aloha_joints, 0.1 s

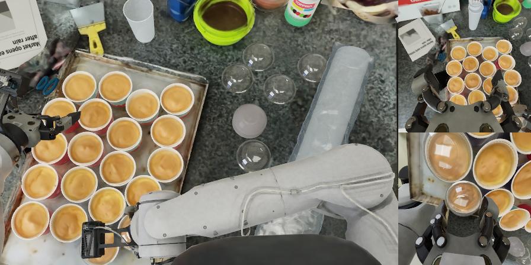R joints 0 -94 -9 -100 -9 12 65, 210 184 86, -2 34 -94, 100 8 0, 79. L joints 79 -52 -111 -124 37 -5 -77, 456 350 239, 77 -21 -60, -26 -96 -1, 121. Camera 190 41 916, 29 0 -96, 0 -100 0
[1.387, -0.906, -1.937, -2.172, 0.638, -0.091, -1.345, 1.00, 0.007, -1.644, -0.163, -1.742, -0.150, 0.204, 1.135, 0.66]

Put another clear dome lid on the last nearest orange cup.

[1.387, -0.906, -1.937, -2.172, 0.638, -0.091, -1.345, 1.00, 0.014, -1.644, -0.153, -1.747, -0.144, 0.197, 1.145, 0.92]
